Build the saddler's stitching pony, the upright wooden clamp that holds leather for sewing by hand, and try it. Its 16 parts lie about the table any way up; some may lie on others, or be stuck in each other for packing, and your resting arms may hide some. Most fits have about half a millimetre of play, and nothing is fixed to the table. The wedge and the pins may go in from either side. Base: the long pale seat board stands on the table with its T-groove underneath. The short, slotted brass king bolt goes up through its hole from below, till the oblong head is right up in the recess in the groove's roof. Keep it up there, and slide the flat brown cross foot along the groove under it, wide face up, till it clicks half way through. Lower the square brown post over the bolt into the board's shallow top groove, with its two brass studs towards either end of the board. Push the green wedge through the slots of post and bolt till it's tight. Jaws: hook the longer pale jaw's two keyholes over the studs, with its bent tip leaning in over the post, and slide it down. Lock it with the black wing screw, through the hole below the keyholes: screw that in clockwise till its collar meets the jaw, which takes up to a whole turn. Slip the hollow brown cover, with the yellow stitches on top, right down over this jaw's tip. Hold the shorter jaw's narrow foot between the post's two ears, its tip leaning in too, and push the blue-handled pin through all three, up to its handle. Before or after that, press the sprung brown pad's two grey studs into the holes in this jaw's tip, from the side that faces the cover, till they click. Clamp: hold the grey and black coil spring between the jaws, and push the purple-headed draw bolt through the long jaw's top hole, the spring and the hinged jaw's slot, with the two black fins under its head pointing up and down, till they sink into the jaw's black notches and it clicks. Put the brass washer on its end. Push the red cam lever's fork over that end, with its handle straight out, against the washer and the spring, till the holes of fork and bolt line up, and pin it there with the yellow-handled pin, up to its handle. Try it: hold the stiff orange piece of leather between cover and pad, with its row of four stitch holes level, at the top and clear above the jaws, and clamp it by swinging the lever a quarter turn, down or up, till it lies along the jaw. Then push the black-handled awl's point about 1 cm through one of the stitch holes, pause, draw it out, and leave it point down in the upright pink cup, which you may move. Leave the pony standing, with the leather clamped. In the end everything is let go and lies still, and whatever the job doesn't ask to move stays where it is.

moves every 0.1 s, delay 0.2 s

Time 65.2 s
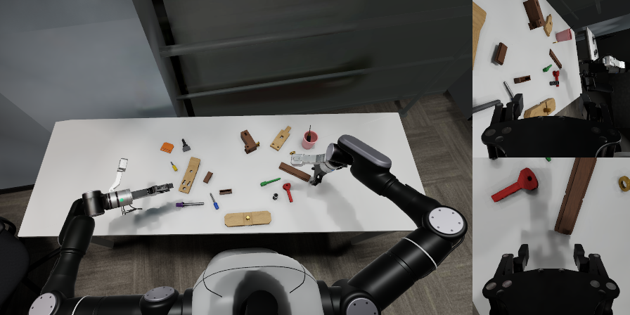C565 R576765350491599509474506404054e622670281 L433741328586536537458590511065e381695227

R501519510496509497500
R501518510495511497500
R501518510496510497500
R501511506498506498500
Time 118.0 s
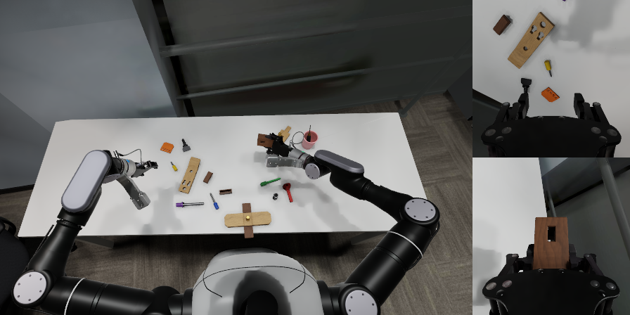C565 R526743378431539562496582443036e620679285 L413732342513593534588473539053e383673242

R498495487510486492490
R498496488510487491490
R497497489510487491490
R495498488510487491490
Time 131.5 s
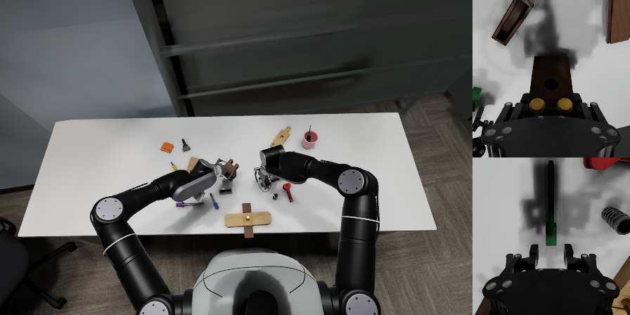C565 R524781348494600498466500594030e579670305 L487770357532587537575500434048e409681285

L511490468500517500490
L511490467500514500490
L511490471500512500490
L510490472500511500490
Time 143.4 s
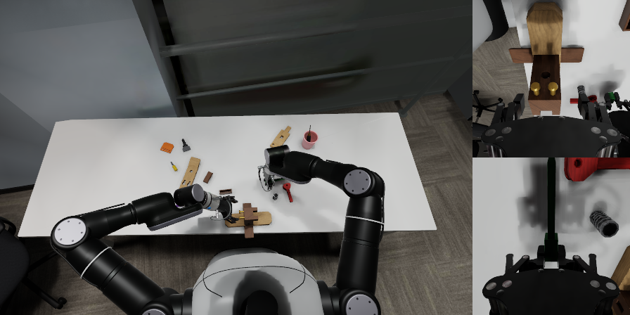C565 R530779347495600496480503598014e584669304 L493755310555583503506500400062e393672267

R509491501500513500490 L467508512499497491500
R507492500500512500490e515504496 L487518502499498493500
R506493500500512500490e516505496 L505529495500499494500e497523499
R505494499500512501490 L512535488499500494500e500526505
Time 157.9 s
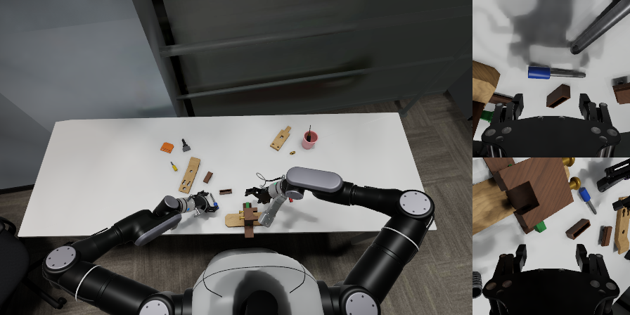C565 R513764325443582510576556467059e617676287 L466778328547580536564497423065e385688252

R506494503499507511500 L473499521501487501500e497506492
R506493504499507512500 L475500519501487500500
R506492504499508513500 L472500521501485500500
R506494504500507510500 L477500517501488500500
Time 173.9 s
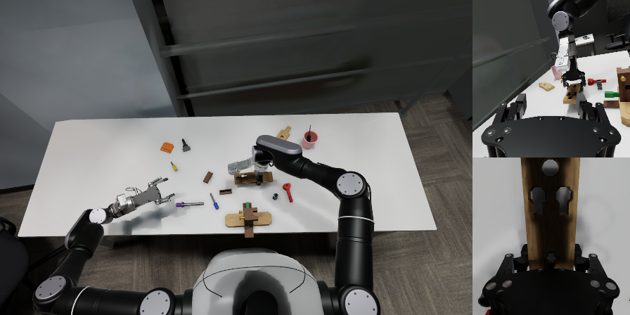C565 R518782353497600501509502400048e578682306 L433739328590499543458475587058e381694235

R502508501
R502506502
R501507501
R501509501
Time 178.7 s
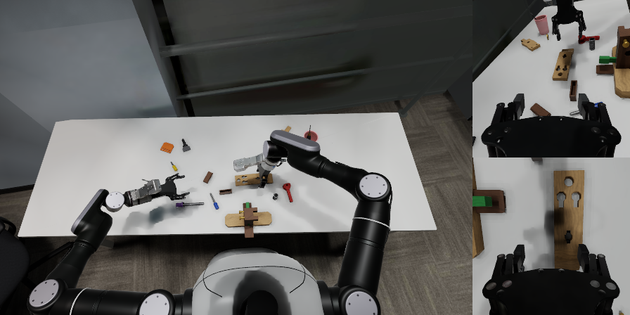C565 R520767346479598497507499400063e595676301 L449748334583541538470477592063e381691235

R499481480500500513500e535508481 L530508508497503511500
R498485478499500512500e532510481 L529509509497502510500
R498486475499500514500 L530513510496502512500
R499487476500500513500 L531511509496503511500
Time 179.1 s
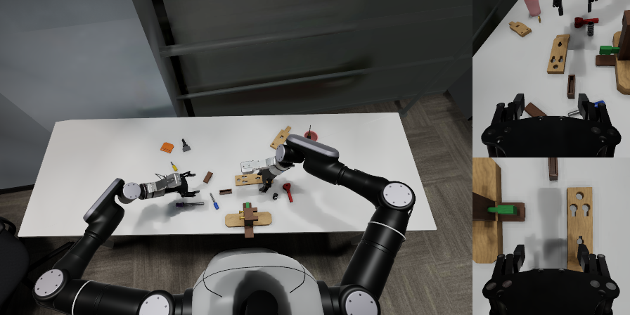C565 R520760338463593496507499400063e608678295 L457754337574558534474479594063e383692243

R500490476500500513500 L532511509496502511500
R499491473499500514500 L532514510495502512500e516508537
R500494475499501512500 L532513508496503511500e518508536
R500496476499501513500 L532513510496502511500
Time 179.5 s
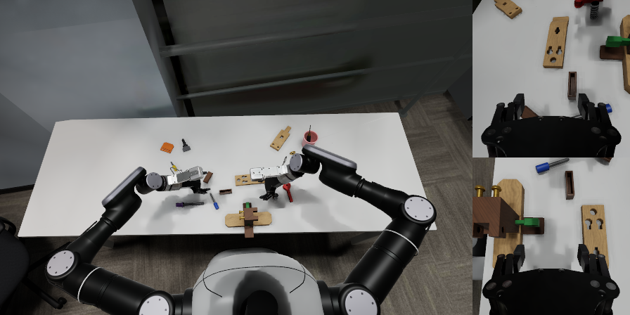C565 R521756328445584496507500400063e619681285 L469760341563573527479482596063e387693256

R500498475499500514500 L532515510495502513500
R501501478499500512500 L530512509496502511500
R500503478499500513500 L530512510495502512500
R500506478499501515500 L530515511494502515500
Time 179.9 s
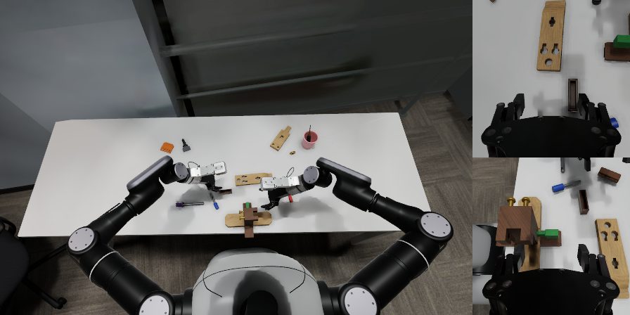C565 R521755319431573495507500400063e628685275 L480766345551584520483486598063e397694272

R501507482499501512500 L527509509496502511500
R501511481498501513500 L525509508496502512500
R501513480499501514500 L522511509495501514500
R504515484498501510500 L522507507496502511500
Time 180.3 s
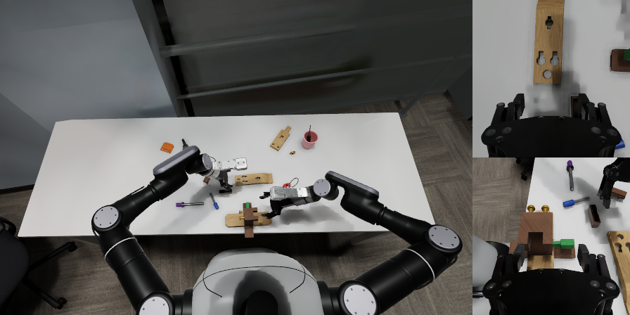C565 R520756312418557495507502400063e632688268 L489771349535593513486492599063e411692286

R502508493499500504500 L516506507496502511500
R501503500 L513506507496501512500
L515505506497501511500
L509503504498501507500
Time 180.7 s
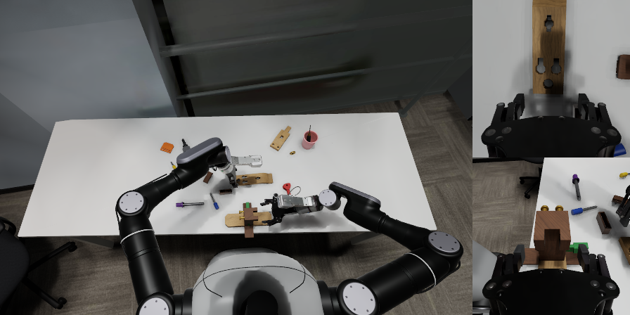C565 R521760307413550494507500400063e633690265 L496775351519598505490497599063e426690295

L505504503499501504500
L503505503499500503500
L504506502499500503500
L504507501499501503500
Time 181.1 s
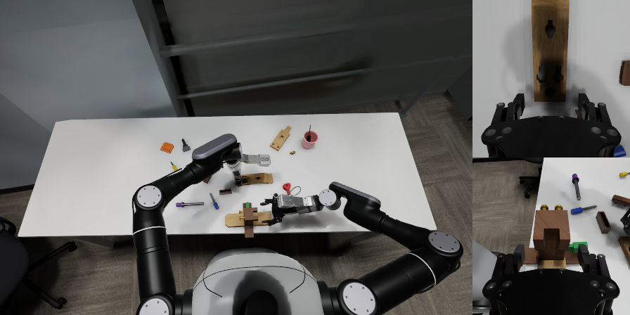C565 R521760307413550495507500400063e633690265 L499777352511599502490499600063e436688298

L504507501499501503500
L505507501499500503500
L503504501
L501502500
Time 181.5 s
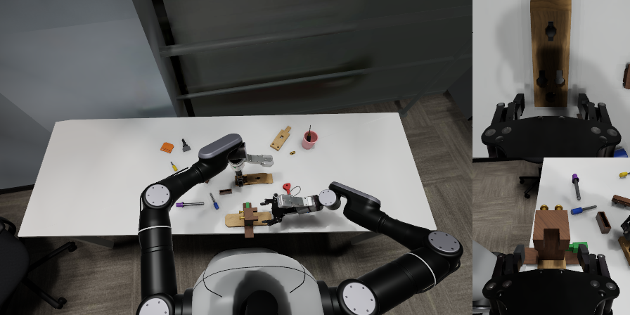C565 R521760307413550495507500400063e633690265 L500779353507600501491500600063e440689299

hold
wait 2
L500507501
L501513501
L501514500499501500500
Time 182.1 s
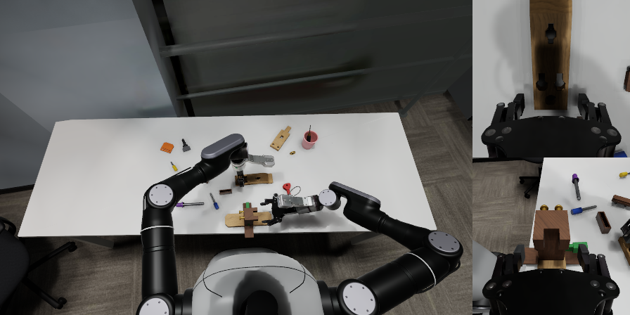C565 R521760307413550495507500400063e633690265 L501780353507600501490500600063e442690299

L501511499
L500509500
L501508500
L501504500
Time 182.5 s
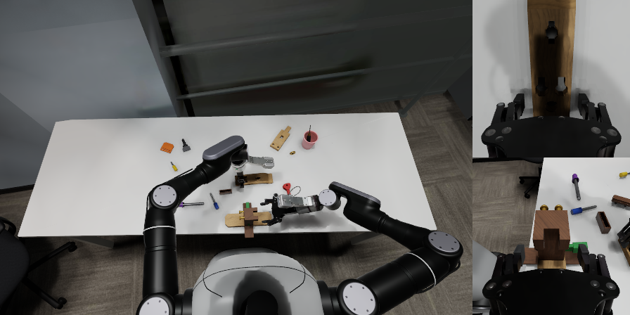C565 R521760308413550495507500400063e633690265 L501785353507600500491501600063e444692299

L501504500
L501506500
L501508500
L501506500
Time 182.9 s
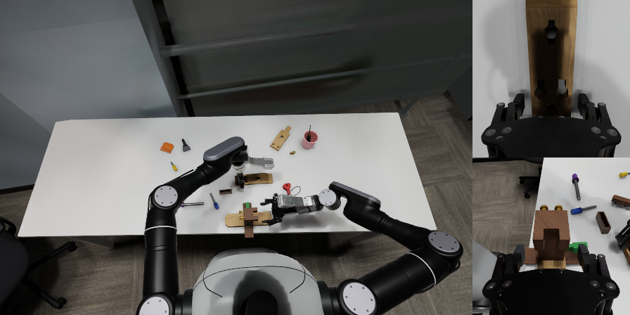C565 R521760308413550495507500400063e633690265 L501787353507600500491501600063e444694299

L500502500500500500460
L501500500500500500460
L501500500500500500460
L500500500500500500460
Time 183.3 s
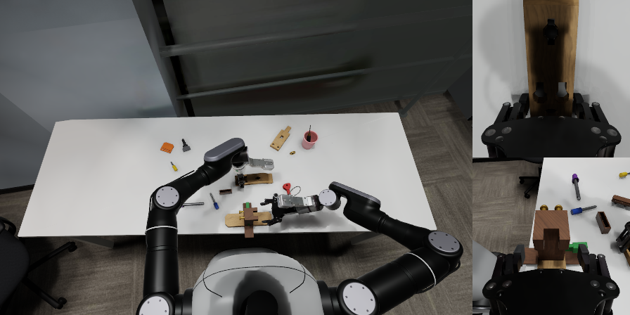C565 R521760308413550495507500400063e633690265 L501788353507600500491501600048e445695299

L500500500500500500460
L500500500500500500460
hold
hold
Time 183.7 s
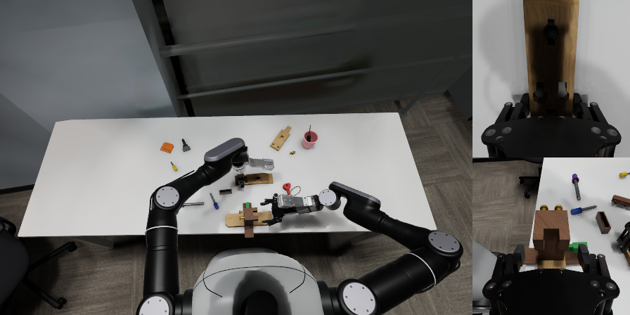C565 R521760308413550495507500400063e633691265 L501788353507600500491501600048e444693299

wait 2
R499501500499500506500 L500485499
R498502500499501512500 L499470498
R501506498499501509500 L500470500
R500508497498500511500 L500475496501500492490
R498506498499500515500 L500476490501500485490
R494516497498500509500 L496474488501500482490
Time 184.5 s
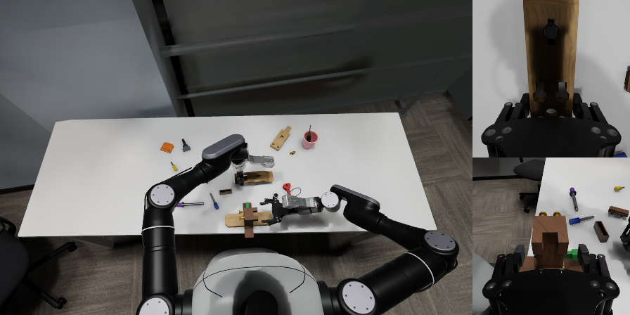C565 R520760308405531495506502400063e632694267 L501778351513599500491501600048e436690297

R488520496498500503500 L497475486501500481490
R490512497 L496478483500500480490
R497506497 L495480480500500480490
R501502499 L494482478501500481490
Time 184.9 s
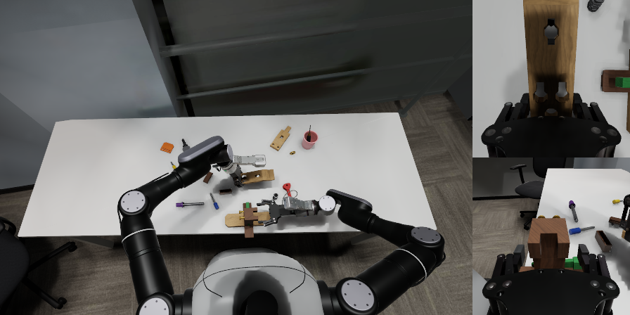C565 R516764307403525495505500400063e630698270 L500769346536593501492502600048e420691291

R500502498 L494483476501500481490
R501502498 L493486474501500481490
R500501499 L492488473500499481490
L492491472500499481490
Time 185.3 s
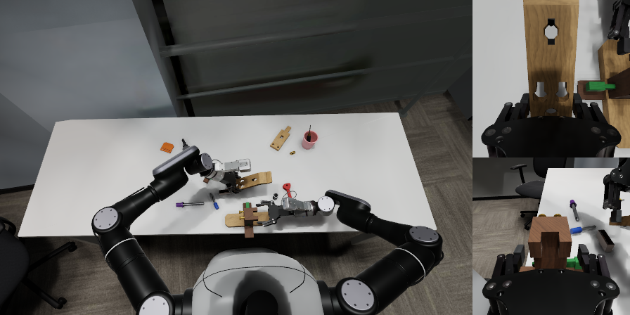C565 R516765307403525495505500400063e629699270 L498762335563578503493501600048e402696277

L492493472501500481490
L492496472500500482490
L491498473500499482490
L492500474500499482490e485513466
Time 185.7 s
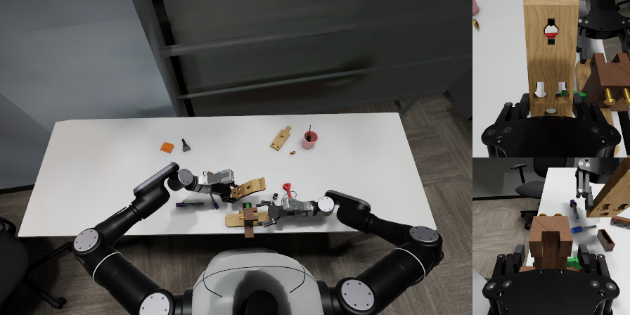C565 R516765307403525495505500400063e629699270 L496759324581558504494501600048e392701263

L492503474500500482490e489513470
L494505475500500481490
L493508478499499482490
L493512481499499482490
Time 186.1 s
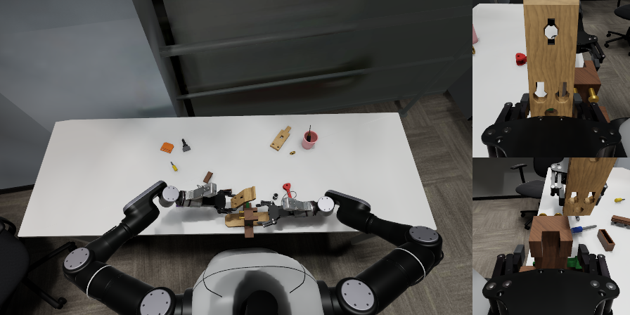C565 R516765307403525495506500400063e629699270 L494759315594533505494501600048e388706252

L495512483500500482490
L497510489499500490490
L499509492499500492490
L499506493501500489490
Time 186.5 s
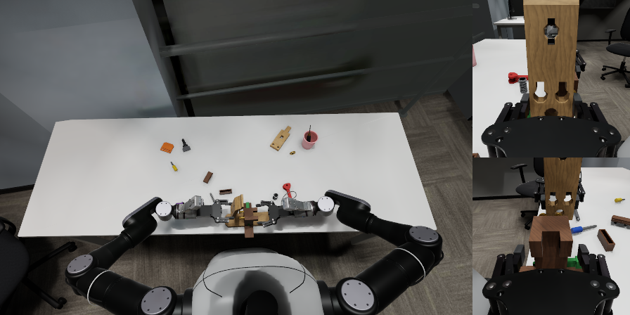C565 R516765307403525495506500400063e629699270 L493762309599515506494502600048e388710249

L499510492500500489490
L500507494499500494490
L503504497
L506501500
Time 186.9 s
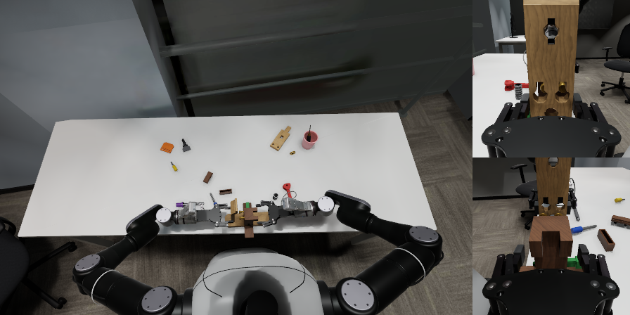C565 R516765307403525495506500400063e629699270 L492765307600502506494502600048e390714250

L508500500
L508501499
L507500498
L505499498
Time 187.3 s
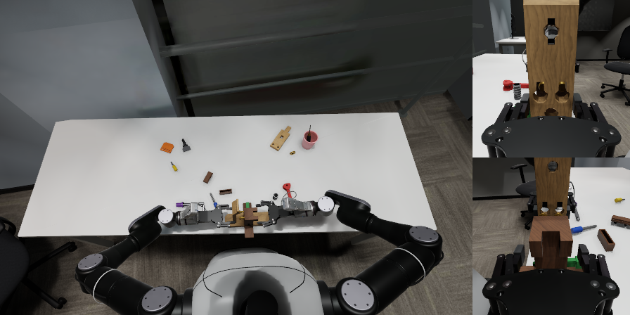C565 R516765307403525495506500400063e629699270 L495765307600502506494502600048e391715250

L502499499
hold
hold
R496505499
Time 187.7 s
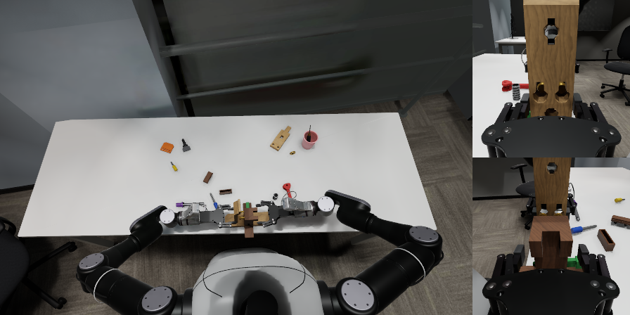C565 R516765307403525495506500400063e629699270 L496765307600502506494502600048e391715251

R493508499
R493508499
R495506500500499500500
R495505500
R495505500
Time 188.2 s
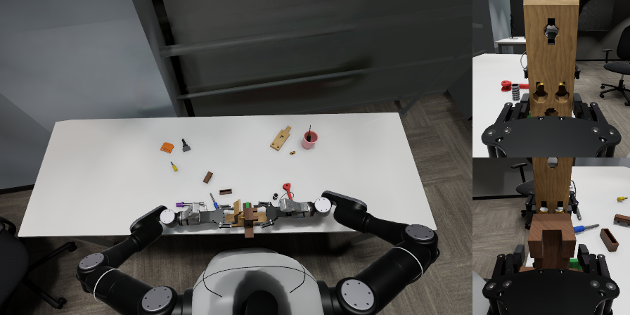C565 R513768307404526494507500400063e627701272 L496765307600502506494502600048e391716251

R495505500
R495506500
R495505500
R498503500500501500460
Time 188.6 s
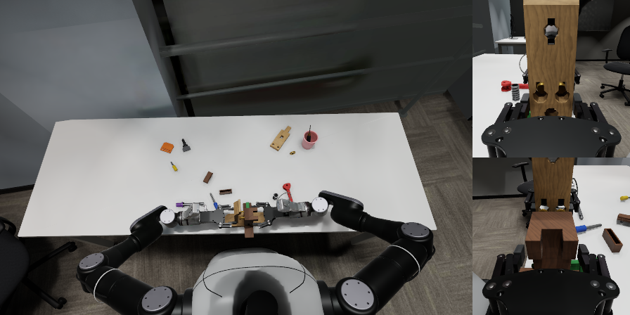C565 R511769307404526493507500400063e626702274 L496765307600502506494502600048e391716251

R500501501500501500460
R501501500500500500460
R501501500500500500460
R500501500500500500460
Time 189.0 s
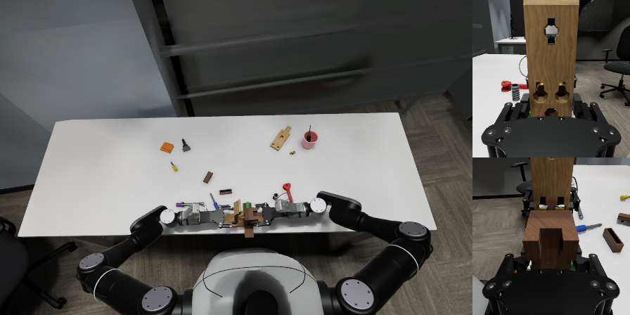C565 R511770307404526494507500400048e625703274 L496765307600502506494502600048e391716251

R500501500500500500460
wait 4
L502500500501500498490
L503499499
L503501500
